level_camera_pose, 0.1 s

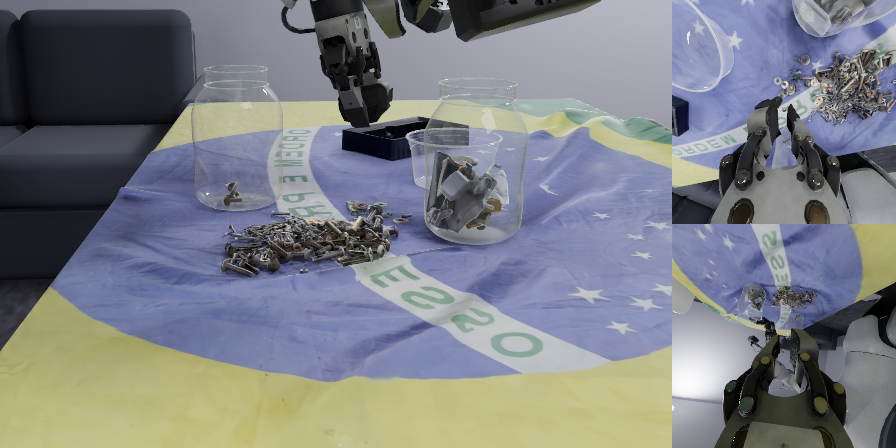R 37 23 522, -1 79 61, -93 21 -29, 13. L 30 158 927, 24 97 -6, -35 3 -94, 6. Camera 266, 0 29 96, 100 0 0
R509506380499579561407521471013 L508539482524597494465503406006

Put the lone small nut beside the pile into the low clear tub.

R509506380499579561407521471015 L514539487528596495476502403000
